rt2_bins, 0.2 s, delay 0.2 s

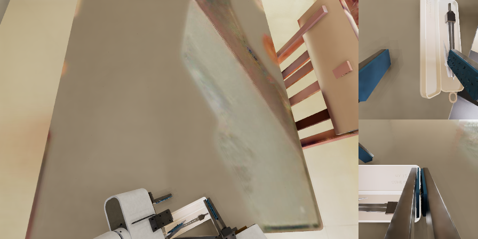R 406 -77 32, 84 34 -43, 38 -93 0, 1. L 392 21 26, 17 -51 -84, -92 -38 4, 70. Camera 444 18 580, 36 -4 -93, -4 -100 3

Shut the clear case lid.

0 128 128 128 128 128 128 255 122 126 132 126 129 128 66
